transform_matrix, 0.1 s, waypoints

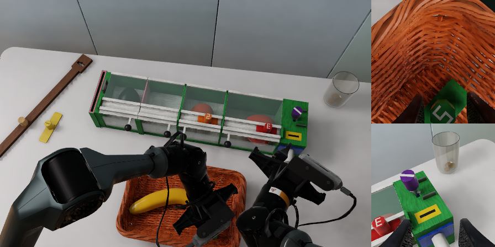R 314 -233 189, 82 -36 -44, -46 -88 -13, 36. L 169 -83 38, -38 -33 -87, -67 74 1, 29. Camera 20 -35 939, 41 5 -91, 12 -99 0
right matrix: 0.336 -0.458 0.823 0.314 -0.310 -0.879 -0.362 -0.233 0.889 -0.134 -0.438 0.189; gripper: 0.036
left matrix: -0.643 -0.667 -0.376 0.169 -0.582 0.745 -0.326 -0.083 0.497 0.009 -0.868 0.038; gripper: 0.029

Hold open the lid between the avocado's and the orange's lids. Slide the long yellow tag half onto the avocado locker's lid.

right matrix: 0.337 -0.447 0.829 0.314 -0.310 -0.884 -0.351 -0.232 0.889 -0.139 -0.436 0.188
left matrix: -0.642 -0.670 -0.373 0.173 -0.585 0.742 -0.327 -0.077 0.496 0.008 -0.868 0.053; gripper: 0.030
